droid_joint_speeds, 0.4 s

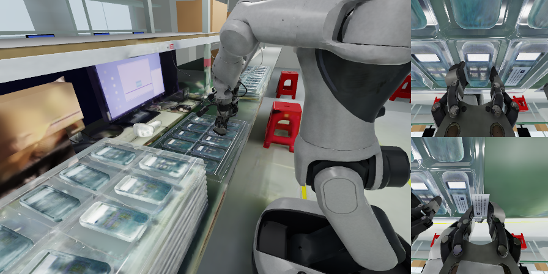R joints 37 -62 -66 -104 68 31 25, 370 -229 54, 0 0 -100, -4 -100 0, 29. L joints -12 -108 46 -61 -84 43 -27, 376 -85 16, 0 0 -100, -4 -100 0, 52. Camera 157 718 457, 31 -81 -50, -93 -36 0

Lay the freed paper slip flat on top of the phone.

[0.00, 0.00, 0.00, 0.00, 0.00, 0.00, 0.00, 0.87, -0.10, 0.04, -0.05, -0.11, -0.05, 0.05, 0.05, 0.45]
